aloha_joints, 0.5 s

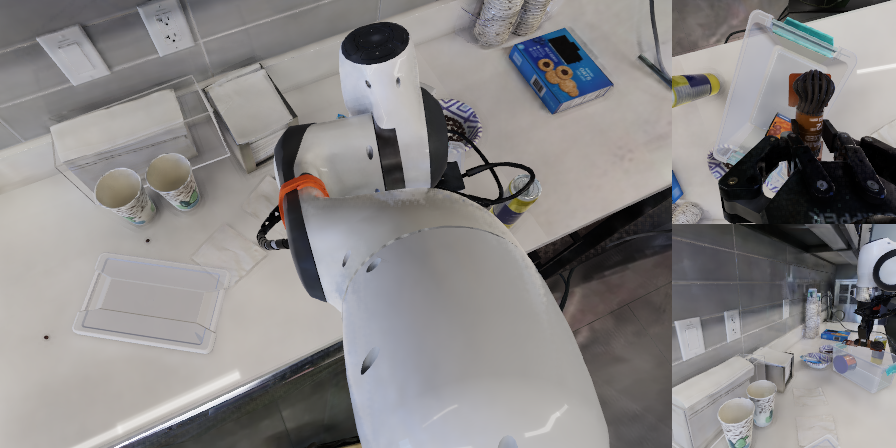R joints -2 -5 -12 -133 -14 128 -6, 480 -153 193, -2 -18 -98, -2 98 -18, 33. Camera 159 14 863, 39 -8 -92, -20 -98 0
[-0.032, -0.090, -0.204, -2.315, -0.250, 2.239, -0.112, 0.37]

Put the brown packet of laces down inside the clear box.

[-0.100, -0.042, -0.251, -2.303, -0.345, 2.261, 0.064, 0.00]
